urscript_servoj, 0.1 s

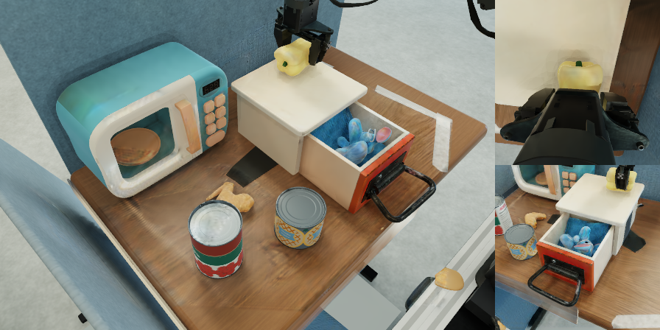R joints -5 30 -23 4 81 -104, 418 -35 125, -4 -1 -100, 99 13 -4, 49. Camera 71 377 457, 50 -43 -75, -66 -75 0
servoj([-0.0902, 0.5238, -0.4044, 0.0711, 1.4165, -1.8174])
rq_move(6)

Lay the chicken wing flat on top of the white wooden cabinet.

servoj([-0.0892, 0.5235, -0.4145, 0.0713, 1.4275, -1.8192])
rq_move(0)
